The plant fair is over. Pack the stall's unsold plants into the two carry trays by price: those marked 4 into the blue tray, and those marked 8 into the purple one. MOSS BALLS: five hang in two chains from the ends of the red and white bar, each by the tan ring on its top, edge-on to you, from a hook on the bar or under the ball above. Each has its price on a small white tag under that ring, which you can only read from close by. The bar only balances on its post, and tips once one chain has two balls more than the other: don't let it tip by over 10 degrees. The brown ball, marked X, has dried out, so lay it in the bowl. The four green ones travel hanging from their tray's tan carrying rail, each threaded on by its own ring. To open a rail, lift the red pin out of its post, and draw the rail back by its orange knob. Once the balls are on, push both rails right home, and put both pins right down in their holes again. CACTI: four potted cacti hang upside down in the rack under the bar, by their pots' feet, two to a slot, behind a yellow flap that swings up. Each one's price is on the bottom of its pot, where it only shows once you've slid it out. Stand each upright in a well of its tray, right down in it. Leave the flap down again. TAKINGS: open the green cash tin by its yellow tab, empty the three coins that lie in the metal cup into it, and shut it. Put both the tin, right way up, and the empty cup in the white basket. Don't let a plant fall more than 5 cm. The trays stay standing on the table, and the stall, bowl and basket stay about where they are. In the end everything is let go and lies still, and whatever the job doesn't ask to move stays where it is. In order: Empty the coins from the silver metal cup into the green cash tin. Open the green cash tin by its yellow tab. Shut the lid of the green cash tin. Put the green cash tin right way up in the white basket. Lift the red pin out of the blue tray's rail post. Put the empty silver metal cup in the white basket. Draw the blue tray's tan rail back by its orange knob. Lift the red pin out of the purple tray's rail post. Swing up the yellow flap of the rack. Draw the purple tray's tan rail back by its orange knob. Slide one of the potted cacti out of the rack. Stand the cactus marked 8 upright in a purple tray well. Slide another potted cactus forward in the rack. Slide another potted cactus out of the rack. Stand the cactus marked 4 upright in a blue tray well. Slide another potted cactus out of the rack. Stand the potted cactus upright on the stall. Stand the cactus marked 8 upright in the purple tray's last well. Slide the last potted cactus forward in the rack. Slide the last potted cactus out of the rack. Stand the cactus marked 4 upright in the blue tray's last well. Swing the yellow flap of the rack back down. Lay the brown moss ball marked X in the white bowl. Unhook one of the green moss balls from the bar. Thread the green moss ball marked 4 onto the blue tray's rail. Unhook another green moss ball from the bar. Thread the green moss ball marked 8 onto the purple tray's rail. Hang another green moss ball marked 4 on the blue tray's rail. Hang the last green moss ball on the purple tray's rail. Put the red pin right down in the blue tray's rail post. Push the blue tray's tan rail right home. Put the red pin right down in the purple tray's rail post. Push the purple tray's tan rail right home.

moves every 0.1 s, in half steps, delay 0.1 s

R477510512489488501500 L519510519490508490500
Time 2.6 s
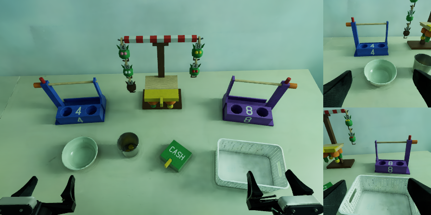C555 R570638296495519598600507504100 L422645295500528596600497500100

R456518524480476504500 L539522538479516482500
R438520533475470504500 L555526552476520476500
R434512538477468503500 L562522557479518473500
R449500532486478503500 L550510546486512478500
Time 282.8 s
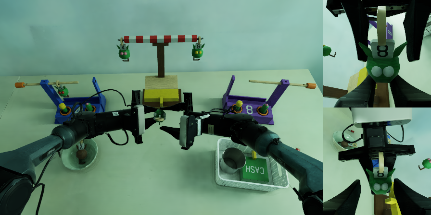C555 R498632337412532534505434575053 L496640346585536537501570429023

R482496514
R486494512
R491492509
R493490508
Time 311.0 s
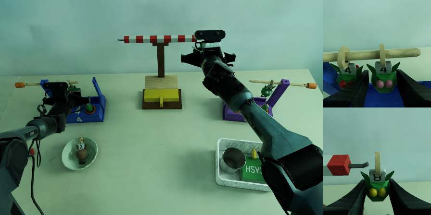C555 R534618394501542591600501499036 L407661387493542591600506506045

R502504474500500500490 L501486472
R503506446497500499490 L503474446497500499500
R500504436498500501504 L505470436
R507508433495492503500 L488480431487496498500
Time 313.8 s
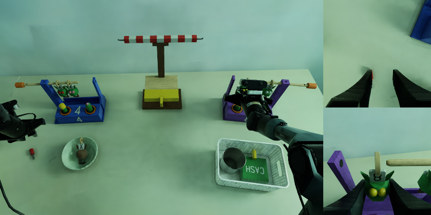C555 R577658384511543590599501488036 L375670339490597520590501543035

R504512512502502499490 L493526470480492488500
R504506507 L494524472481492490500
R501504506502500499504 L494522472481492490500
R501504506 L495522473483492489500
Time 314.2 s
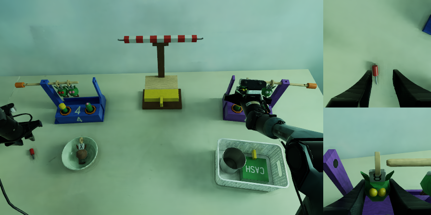C555 R578660386511543590599501487036 L373673336494599511588500547035

R503504505503502501490 L495522473483492489500
R502504504 L495522473483494489500
R501502502500500500504 L496522475483494489500
L499518478486496491500
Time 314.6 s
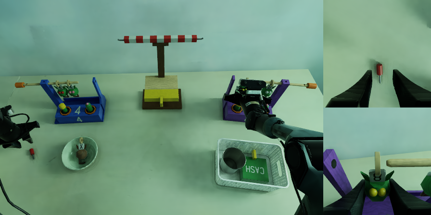C555 R578660386511542590599501487036 L371674335497600506587500550035

R500500500500500500490 L504514482490496494500
L506510486491498496500
R500502500500500500504 L506510486491498496500
L506510486493498495500
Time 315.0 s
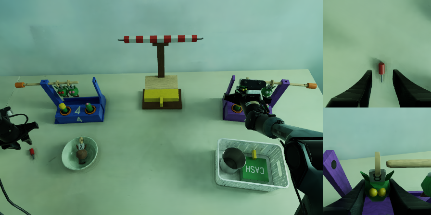C555 R578660386511542590599501487036 L370675334498600504586500551035

R500502500500500500490 L506510486494498497500
L505510488494498497500
R500500500500500500504 L504508491
L502506492
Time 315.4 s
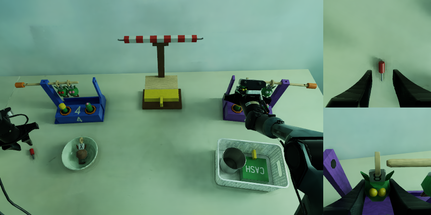C555 R578660386511542590599501487036 L371676333499600502586500551035

R500500500500500500490 L500502496
hold
R500500500500500500504
hold
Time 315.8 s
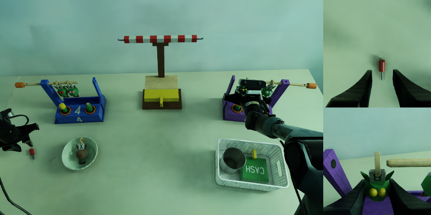C555 R578660386511542590599501487036 L371676332500600501586500552035

R504500500500500500490 L502522499
R507500501 L502538499500502500500
R507500501500502500504 L502540499
R504500500 L500538504
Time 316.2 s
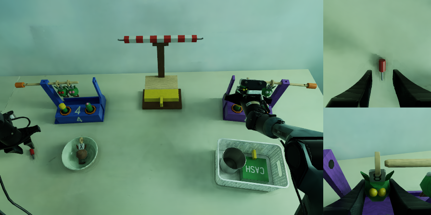C555 R578660386511542590599501487036 L372679331501600499586500552035

R503500501500500500490 L498532508504504503500
L498528508504504503500
R503500501500500500504 L499520507
R504500500 L498516505
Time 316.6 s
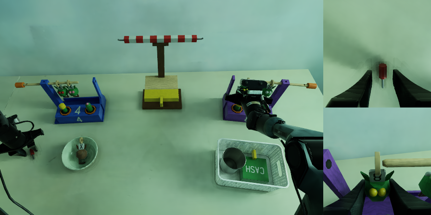C555 R579661386512542590599501487036 L372685331501600499586500552035

R511500499500500500490 L497516506
R512500498 L497516506
R515500499500500500504 L498512505
R517500498 L498508505
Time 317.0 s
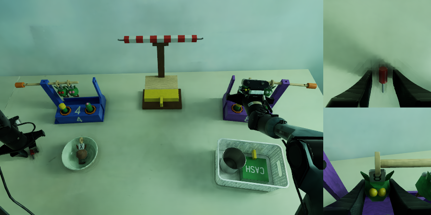C555 R581661386512542590599501486036 L372687331501600499586500552035

R514500497500500500490 L498504505
R508500498 L498502505
R501500497498500501504 L498502505
L498502505504504503473
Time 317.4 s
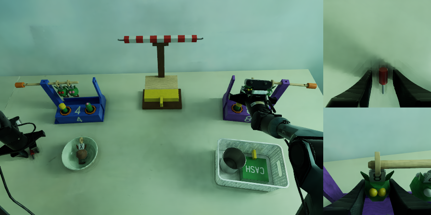C555 R583660386512541590599501486036 L372687331501600499586500552035

R499502498497498499490 L498502505502502504473
L499500503501502502487
R499502498498500501504
hold
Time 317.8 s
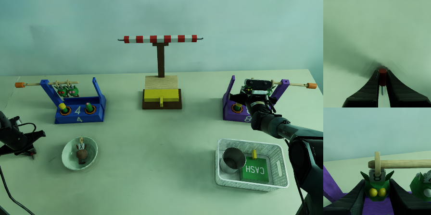C555 R583661386512542590599501486036 L372688331501600500586500551012

R499500498500500500490
L498500501500500500504
R499500498500500500504
hold
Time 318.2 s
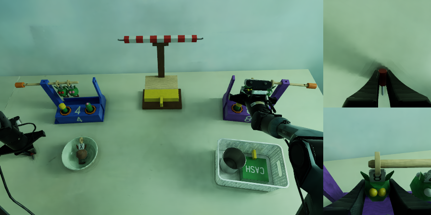C555 R583661386512542590599501486036 L372688331501600500586500551012

R499500498500500500490
hold
R499500498500500500504
R510500497 L498470505505500504500
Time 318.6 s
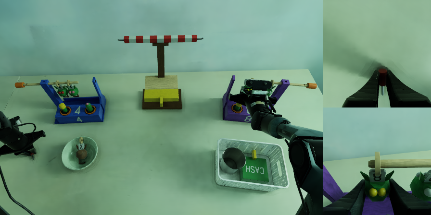C555 R583661386512542590599501486036 L372688331501600500586500551012

R520500496500500500490 L497440511506502508500
R527498495 L493420513509502509490
R536498495500500500504 L490414528518504517490
R540498494 L488418538527504524504
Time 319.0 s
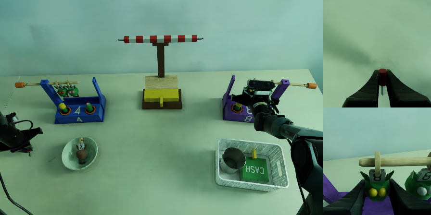C555 R586661386512542590599501486036 L370681333497600504587501550012

R529498496499500498490 L487426548531504529500
R514498497 L483432552537504530500
R504498498499498498504 L482434555538506529500
L480432556538506529490
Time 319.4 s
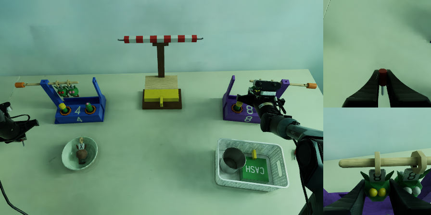C555 R590661385512542590599502485036 L367671340482596520588506548012

R502496499500498500490 L482430560540506528490
L482428560542506528504
R502498499500500500514 L481426562543506525500
R500498500500500500509 L481422562544506524500
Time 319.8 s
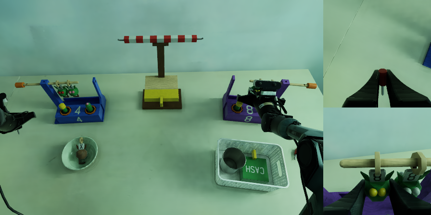C555 R590661385512542590599501486038 L363663349469586540588510546012

L482420564544508524500
L484418563544508524500
L482416564545510521500
L484416563546510518500
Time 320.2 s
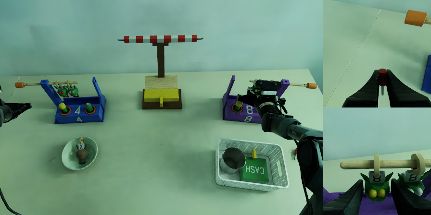C555 R590660385512542590599501486045 L359654359461571559589511544012

L482416564546512518500
L478416564546512518500
L473426564545514517500
L473434564546516514500
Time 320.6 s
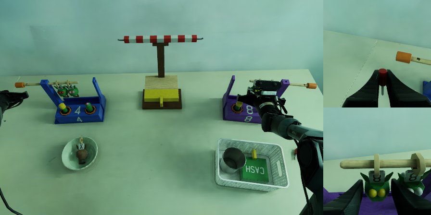C555 R590660385512542590599501486045 L356643370460551577591510540012

L477460562544520510500
L477482560542522507500
L485490540531516504500
L491502525522514499500
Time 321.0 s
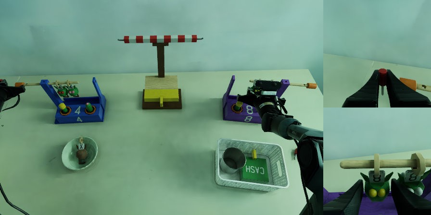C555 R590660385512542590599501486045 L352641380467531589594508532012

L493506517517512498500
L492508515516510496490
L493508513512508498504
L494502510512506498500
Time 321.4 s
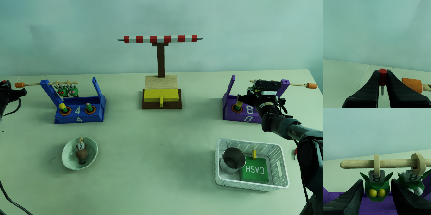C555 R590660385512542590599501486045 L351645383474524593596504526012

L494498510511506499500
L494494510511506499500
L494496510510506497500
L495496507510504497500
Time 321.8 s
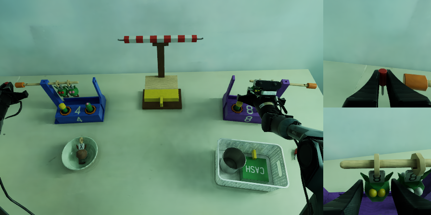C555 R590660385512542590599501486045 L351649384477522595597502523012

L495494507508504498500
L496488505506502499500
L496484505506500499500
L495482503506500499500
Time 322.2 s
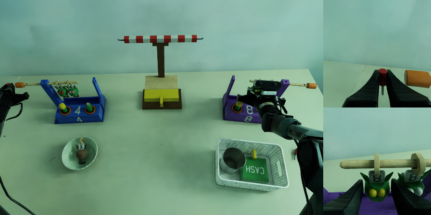C555 R590660385512542590599501486045 L351651384479521596598501521012

L495480503
L495480503504500500490
L496482502504500500504
L496484502
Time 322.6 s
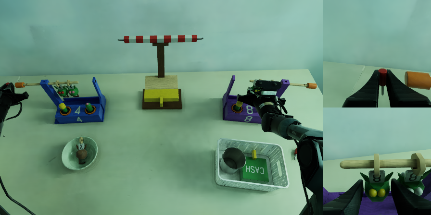C555 R590660385512542590599501486045 L351650385480520596598500521012

L498488501
L498490501
L500494500
L500496500
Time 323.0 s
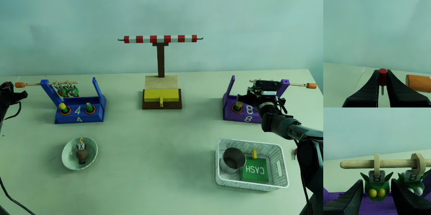C555 R590660385512542590599501486045 L350649385480519596598500521012

L500496500
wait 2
R499488473 L519498501
R496474446 L538498503
R495470439497500499500 L544500502
R511468435491504500500 L555502505
R527472431483508502500 L559504505
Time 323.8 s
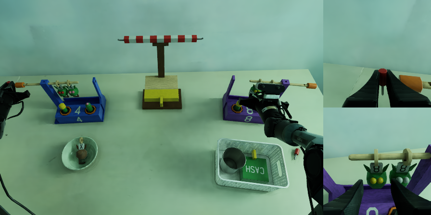C555 R589657378512544589599502486045 L354648385479518596598500521012

R536480431480510504500 L555506505
R549498431472512506489 L563506507
R555512430464516508489 L572506507
R542516448472512506495 L557504506500502500490
